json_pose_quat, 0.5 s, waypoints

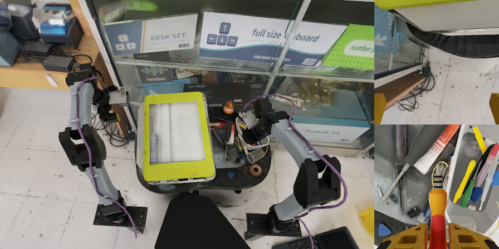R 331 -213 133, 24 15 -96, 53 -85 0, 15. L 401 358 211, 23 -33 -91, -97 -14 -20, 93. Camera -154 29 995, 53 3 -85, 5 -100 0
{"right": {"position": [0.331, -0.213, 0.133], "rotation": [0.037, -0.951, -0.273, -0.139], "gripper": 0.015}, "left": {"position": [0.401, 0.358, 0.211], "rotation": [0.047, 0.727, -0.655, 0.201], "gripper": 0.093}}

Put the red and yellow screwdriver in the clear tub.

{"right": {"position": [0.342, -0.222, 0.140], "rotation": [0.041, -0.956, -0.258, -0.137], "gripper": 0.000}, "left": {"position": [0.401, 0.358, 0.212]}}
